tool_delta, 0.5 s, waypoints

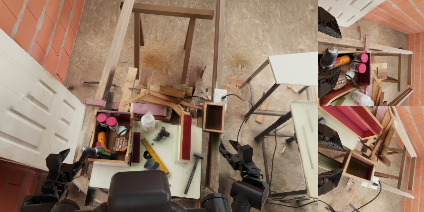R 366 1190 295, -22 61 76, 96 0 28, 43. L -358 1082 231, 10 62 78, 99 -2 -11, 66. Camera 1348, 2 92 39, 100 -2 0

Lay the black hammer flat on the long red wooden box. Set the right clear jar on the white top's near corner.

R463430475487495512499 L508536566517495483501
